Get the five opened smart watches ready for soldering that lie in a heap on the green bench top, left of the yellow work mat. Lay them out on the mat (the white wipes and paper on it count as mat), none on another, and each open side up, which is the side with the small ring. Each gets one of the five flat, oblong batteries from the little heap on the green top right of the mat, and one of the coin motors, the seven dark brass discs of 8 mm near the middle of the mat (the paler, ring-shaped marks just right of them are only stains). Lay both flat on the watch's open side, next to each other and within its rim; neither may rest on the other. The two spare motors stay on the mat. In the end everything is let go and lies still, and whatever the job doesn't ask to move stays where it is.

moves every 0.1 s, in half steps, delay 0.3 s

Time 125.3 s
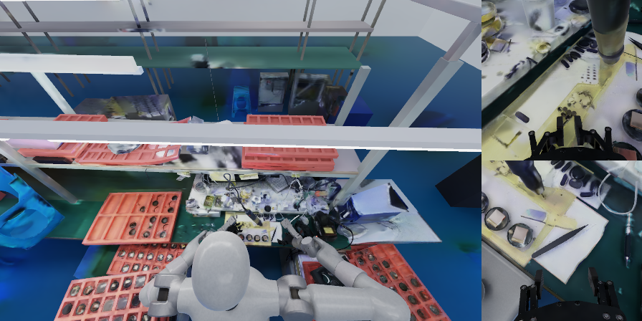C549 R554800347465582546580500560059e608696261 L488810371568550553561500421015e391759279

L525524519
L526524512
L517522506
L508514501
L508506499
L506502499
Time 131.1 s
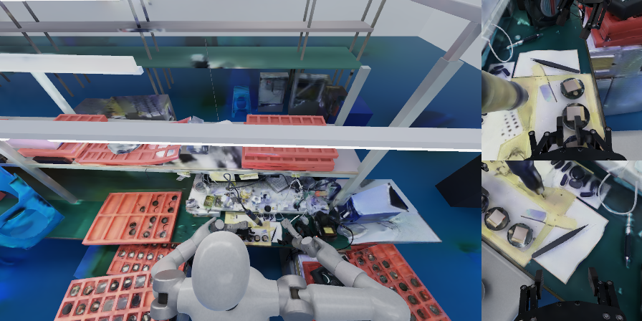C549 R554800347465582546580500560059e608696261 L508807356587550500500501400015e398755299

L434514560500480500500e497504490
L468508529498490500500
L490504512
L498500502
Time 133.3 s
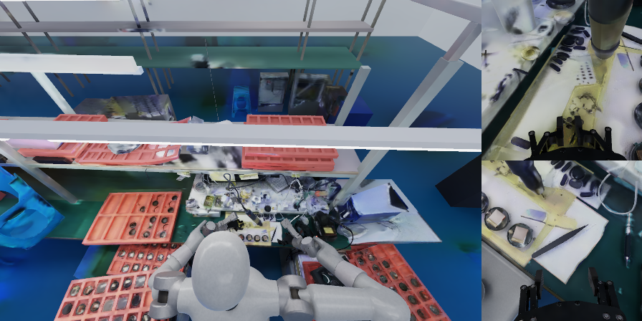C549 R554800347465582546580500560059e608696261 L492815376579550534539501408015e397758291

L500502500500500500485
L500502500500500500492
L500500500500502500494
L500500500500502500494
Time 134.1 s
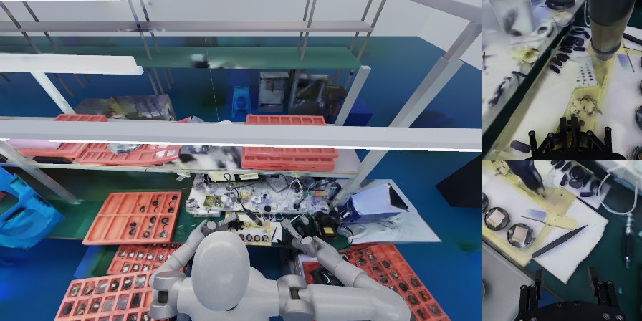C549 R554800347465582546580500560059e608696261 L493815377580550534539501408006e397758292

hold
L500482500
L500462500
L503458463500508500494
L506466424500516500494
L507480394500522500494
L508490386500524500494e467496452
L505496408500520500494e478500461
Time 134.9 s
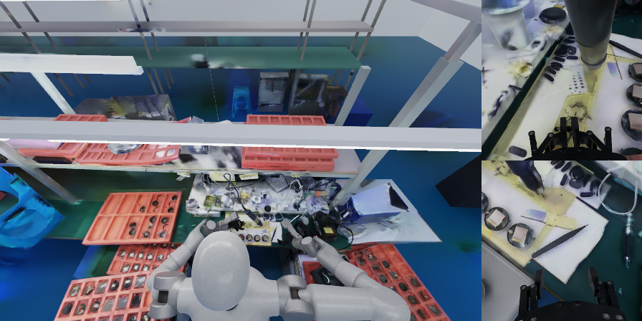C549 R554800347465582546580500560059e608696261 L494808372581550531535501406006e394757290

L503496437498512500494
L498498472
L497502490
hold
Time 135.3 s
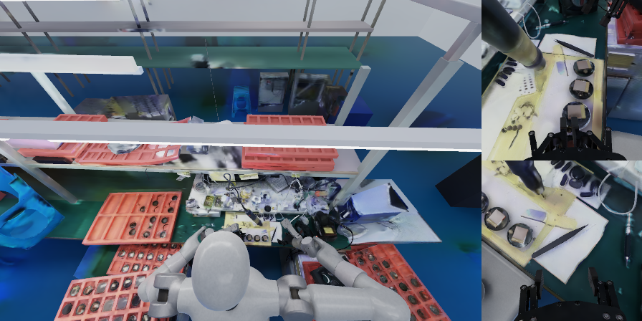C549 R554800347465582546580500560059e608696261 L496806352585550518521500402006e388756283

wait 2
L510512503
L525522505
L529526506
L521526505
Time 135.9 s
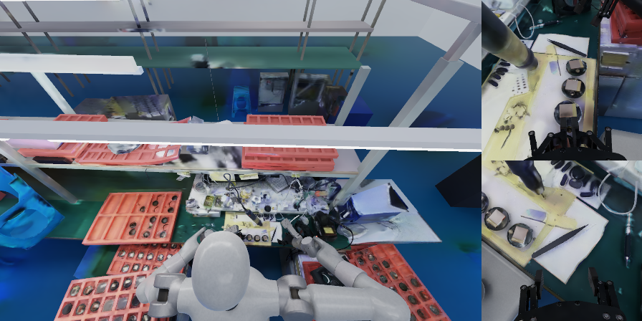C549 R554800347465582546580500560059e608696261 L496806350585551517520500402006e388756282

L510518503
L504506501
L501500504502500500514
L502500502502500500508
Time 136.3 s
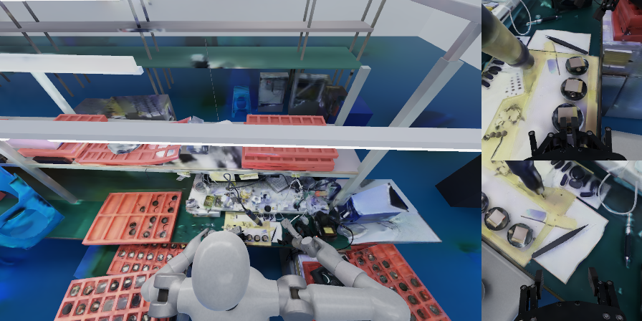C549 R554800347465582546580500560059e608696261 L500811350585551517519500402006e392758283

L502500502500500500505
hold
hold
hold
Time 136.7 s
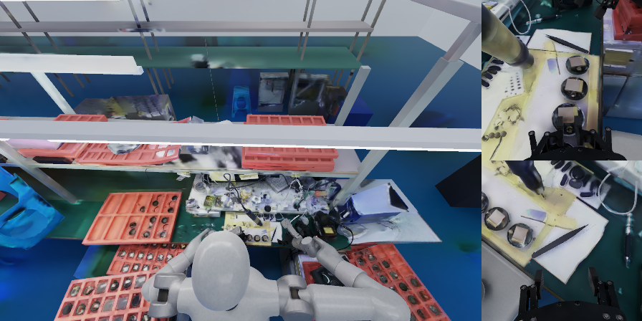C549 R554800347465582546580500560059e608696261 L500812350585551517519500402014e392758283

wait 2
L499482504
L495466509
L488470528502472500500
L480488541502446500500
L479502537500438498500
L478504546499434496500
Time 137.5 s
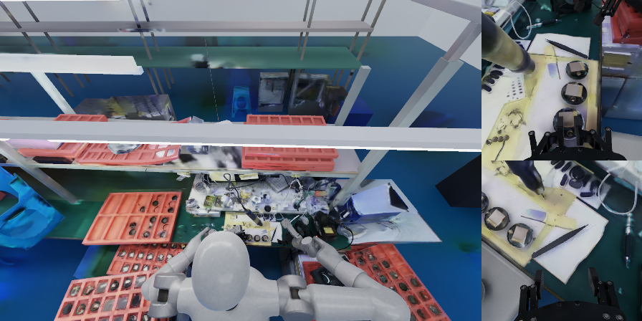C549 R554800347465582546580500560059e608696261 L500808352584551520523501403014e392759282

L478506547499434496500e574534421
L480510543498436498500e591530429
L486508532498452498500
L489506522498466498500
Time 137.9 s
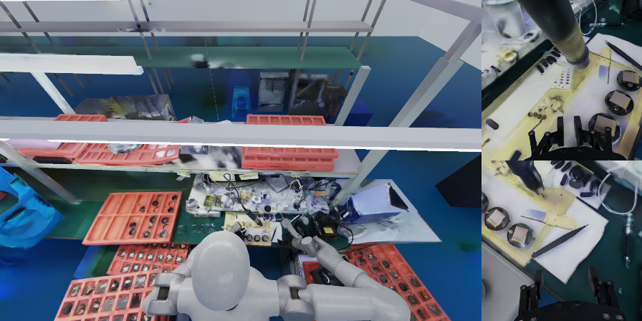C549 R554800347465582546580500560059e608696261 L495808363566550556563502423014e398763269

L490506512500482500500
L496502503
L496502501
L496500503
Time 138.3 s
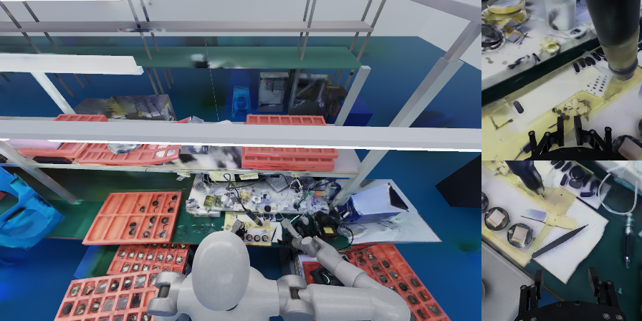C549 R554800347465582546580500560059e608696261 L492809369547550573584501446014e411767260

L496500503
L496500503
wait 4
L508512513
L517524524
L517524520
L514520510
L507512503
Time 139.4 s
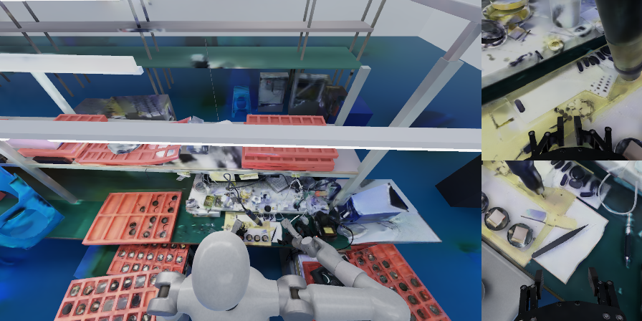C549 R554800347465582546580500560059e608696261 L492812371545550574585501447014e413767261

L506504499
L506502497
L506502499
L508500503e494500515
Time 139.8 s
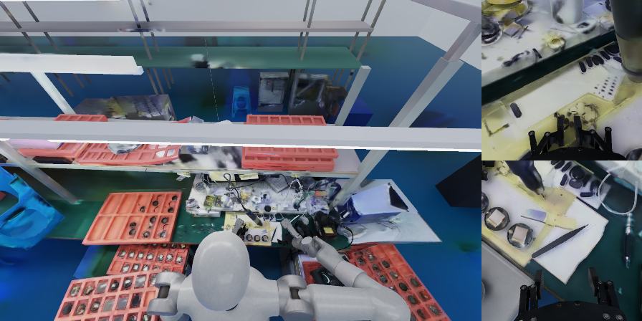C549 R554800347465582546580500560059e608696261 L494815373545550574585501447014e415768264

L509500505e494500517
L505502505
hold
L502502500498500500486
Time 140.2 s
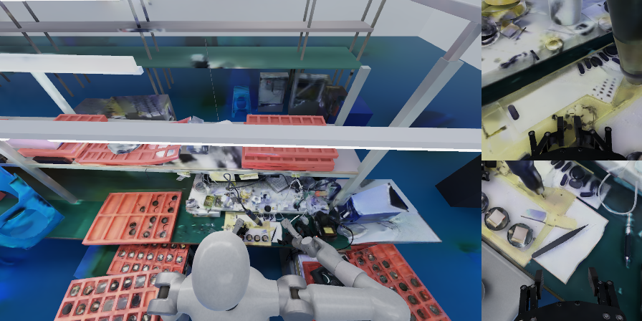C549 R554800347465582546580500560059e608696261 L495815374546550574585501447013e415768265

L502502498498500498486
L502500498500500498493
L502500498500500500494
L500500500500500500494
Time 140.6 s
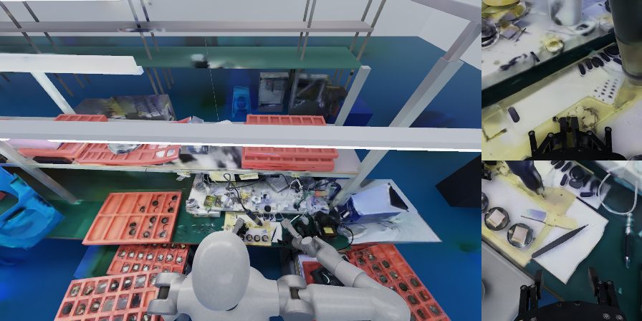C549 R554800347465582546580500560059e608696261 L495815374545550574585501447006e415768266

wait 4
L500480498
L500460498
L481456462500526500494
L459466425500552500494
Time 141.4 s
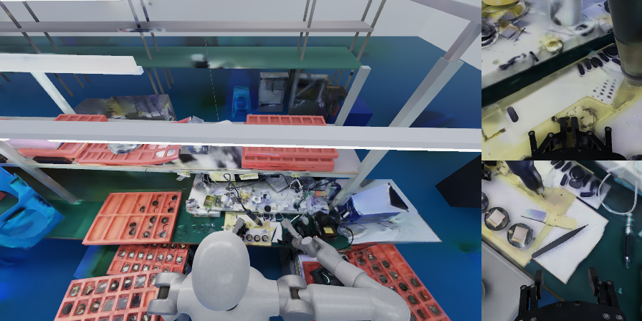C549 R554800347465582546580500560059e608696261 L495815374546550573585501447006e413767266

L434484404501564504494
L435486400502568502494
L445494423503552504494
L459498449503536504494
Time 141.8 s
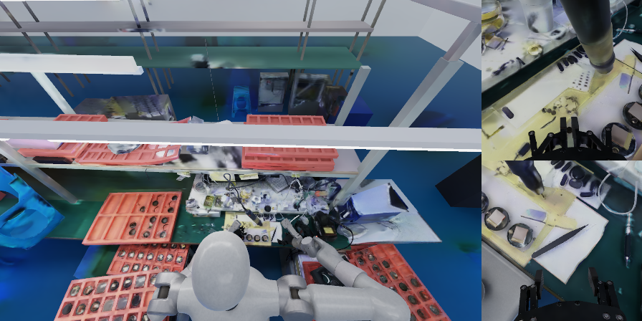C549 R554800347465582546580500560059e608696261 L492807363563550559569499427006e399763265

L483496476502518500494
L491500495
hold
hold
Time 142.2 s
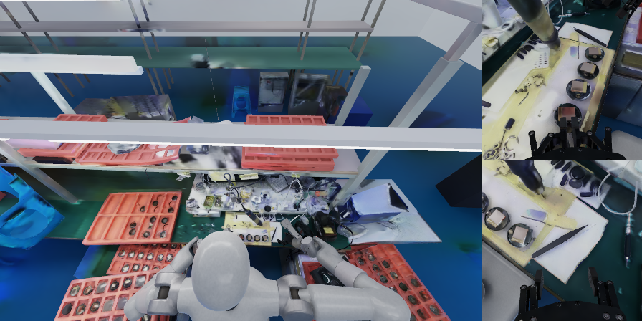C549 R554800347465582546580500560059e608696261 L483806348579550535540501409006e381754267

L513510504
L526520511498502500494
L526524511
L518524510
L509518505
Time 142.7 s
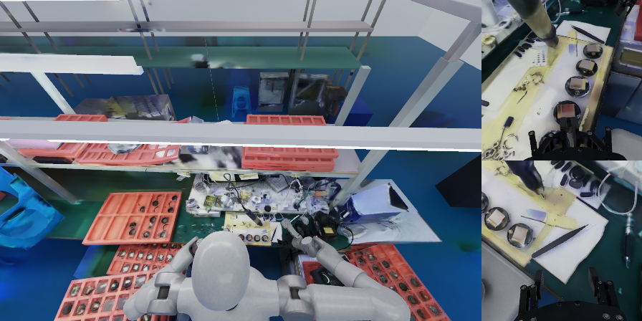C549 R554800347465582546580500560059e608696261 L484808348579550534539500408006e381754268

L505506503
L502500502502500500514
L502500500502502500508
L502500500500500500505
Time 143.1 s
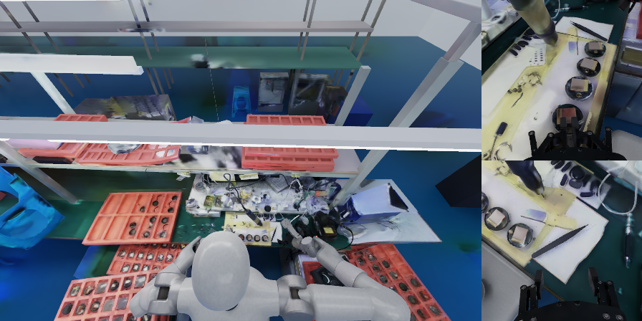C549 R554800347465582546580500560059e608696261 L486812350580551533539500408006e384756270

hold
hold
hold
hold
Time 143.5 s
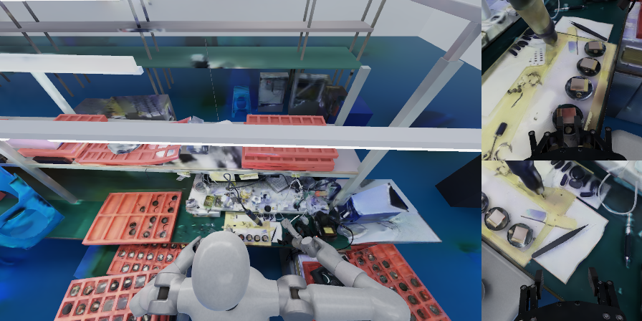C549 R554800347465582546580500560059e608696261 L487812350580550533539500408014e384756270

hold
L503482506
L503466510
L508472541502470500500
L510492567502442500500
L524504567499436496500
L524508573498434498500
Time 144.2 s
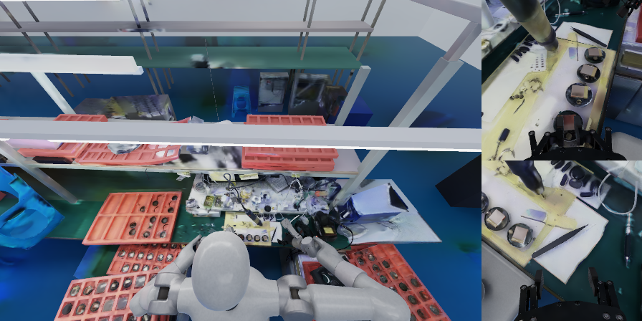C549 R554800347465582546580500560059e608696261 L487808353578551537543501410014e386757270

L520510558498448498500e611538472
L517508538499464496500e590522481
L503510520498482498500
L503504506
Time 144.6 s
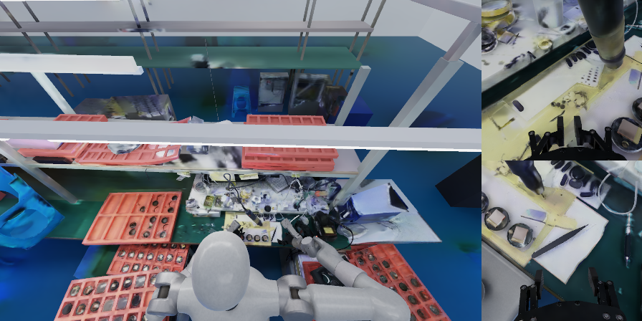C549 R554800347465582546580500560059e608696261 L490809368554550568578502437014e402765264

hold
hold
hold
hold
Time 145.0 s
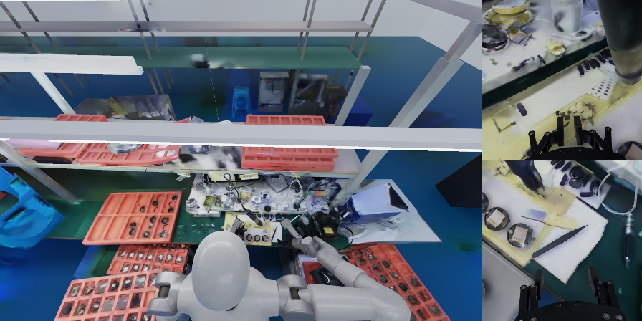C549 R554800347465582546580500560059e608696261 L492809371546550573584500446014e412767262

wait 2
L508512511
L517524524
L517524522
L512520510
L507512503
L506506499
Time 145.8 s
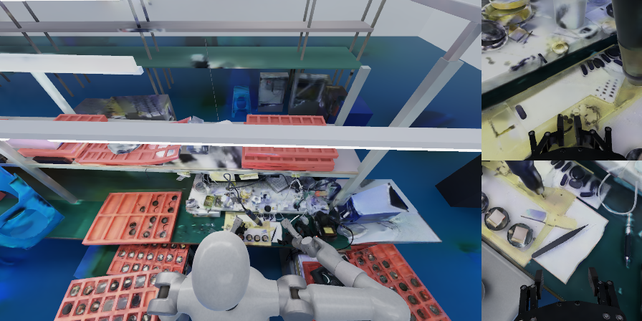C549 R554800347465582546580500560059e608696261 L493813374546550573585500447014e414768264

L506502499
L506502499
L506502501
L509502505e494500515
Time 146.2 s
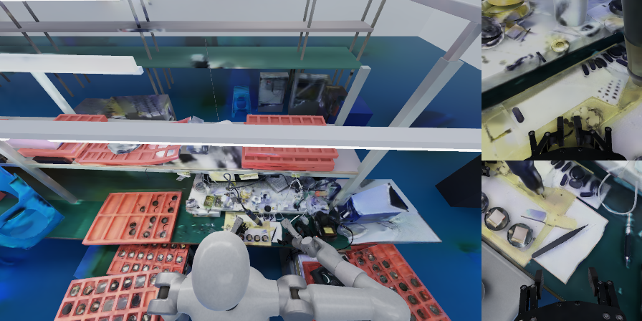C549 R554800347465582546580500560059e608696261 L494815375546550573585500447014e415768266

L507502503e492498515
hold
L502502498500500502486
L502502498500500502486
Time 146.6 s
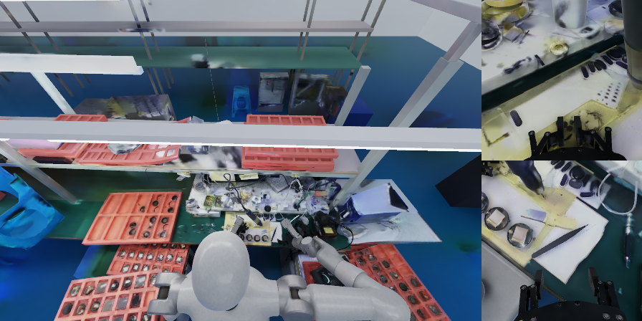C549 R554800347465582546580500560059e608696261 L495815376546550573585500447014e415768267

L502500498500500500493
L502500500500500500494
L500500500500500500494
hold
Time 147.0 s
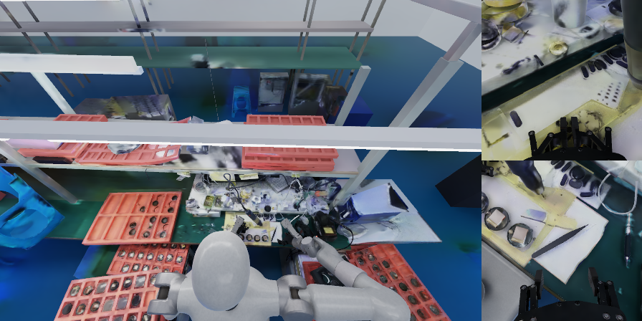C549 R554800347465582546580500560059e608696261 L495815376546550573585500447006e414768268

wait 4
L500482500
L500464500
L471458468502512500494
L440464436500524500494
L420484420500532502494
L424486422500536502494
L420496420500536502494
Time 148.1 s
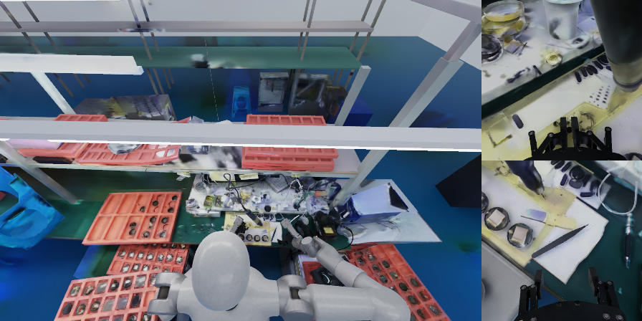C549 R554800347465582546580500560059e608696261 L493809372551550570581500441006e408766266

L420494420500534502494
L434502435500526502494
L451502454500518502494
L475500477500508502494
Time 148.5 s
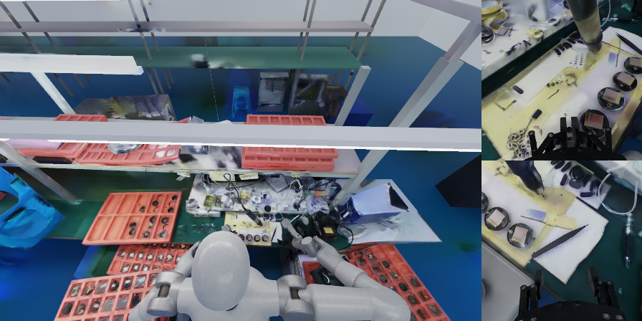C549 R554800347465582546580500560059e608696261 L478806355567550555563500422006e385756260

L489498495
hold
hold
hold
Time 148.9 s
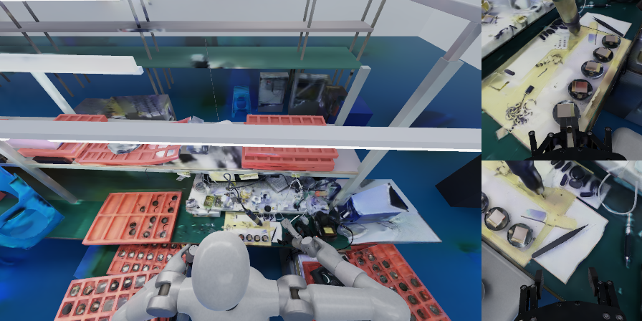C549 R554800347465582546580500560059e608696261 L470806347572551547554500416006e375748257

L510508511
L521520517
L524526515
L518528510500502498494
L511518505
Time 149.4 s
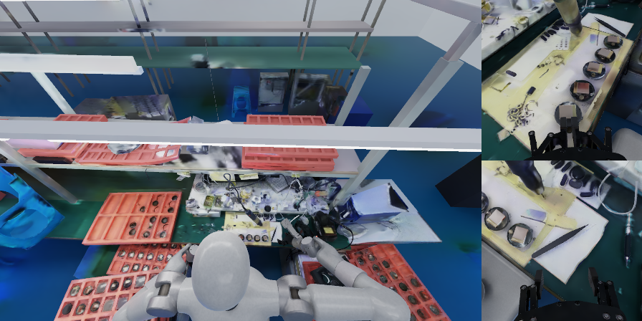C549 R554800347465582546580500560059e608696261 L471807348572550548555501416006e376749258

L504510501
L504502499500502500514
L504502497500502500508
L504500497500500500505
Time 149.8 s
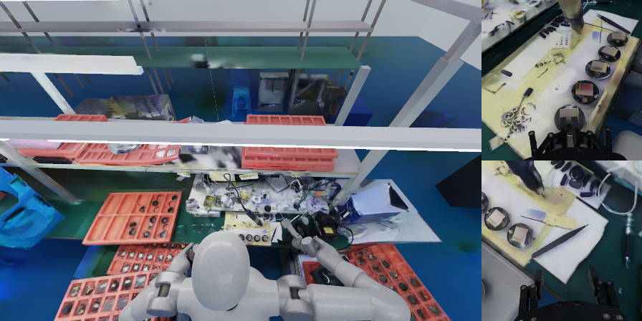C549 R554800347465582546580500560059e608696261 L473812350573550547554500416006e379752260

hold
hold
hold
hold
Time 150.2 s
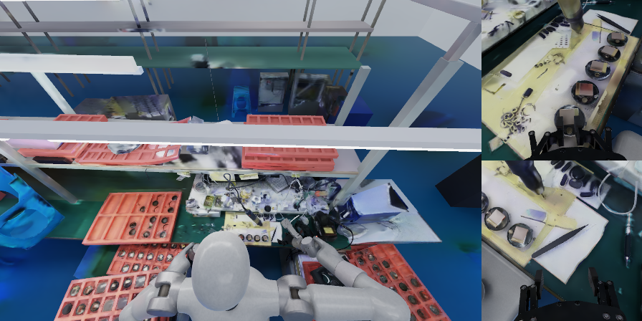C549 R554800347465582546580500560059e608696261 L474812350573550547554501416014e379752260

hold
L494478501500502502500
L488458502498506502500
L451442513496530515540
L420438519494552527540
L414446534498544527535
L435462529499532518516
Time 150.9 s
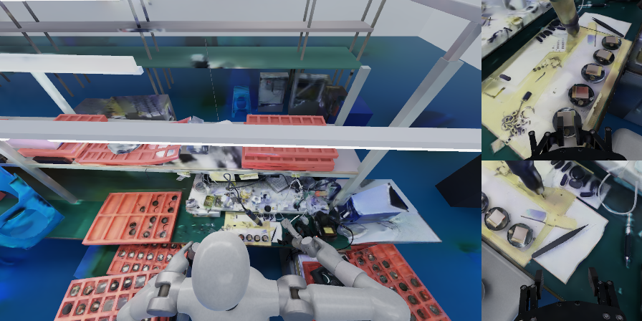C549 R554800347465582546580500560059e608696261 L473807348575553541548499412019e377749262

L468484515499516510506
L486494512
hold
hold
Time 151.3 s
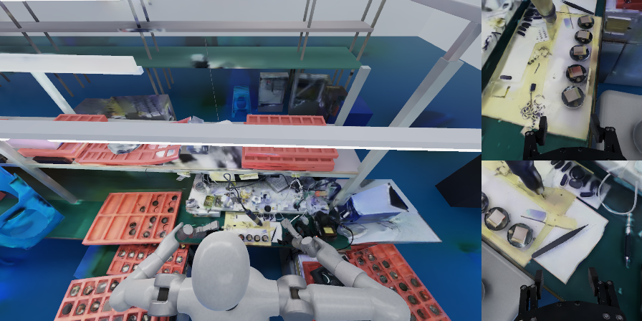C549 R554800347465582546580500560059e608696261 L460798352574565517521501402058e368740275

hold
hold
hold
hold
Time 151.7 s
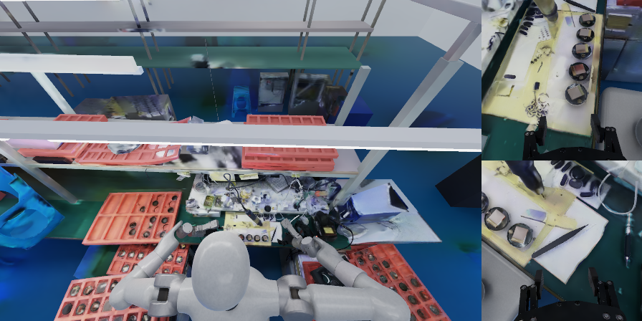C549 R554800347465582546580500560059e608696261 L459798352574565517521502402059e368740276

hold
hold
hold
hold
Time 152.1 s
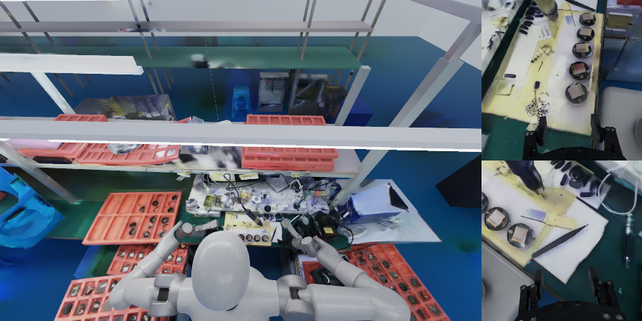C549 R554800347465582546580500560059e608696261 L459798352574565517521502402059e368739276

hold
hold
hold
hold
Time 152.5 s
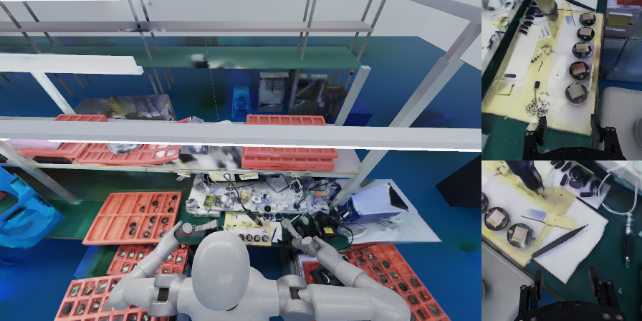C549 R554800347465582546580500560059e608696261 L459798352574565517521502402059e368739276

done
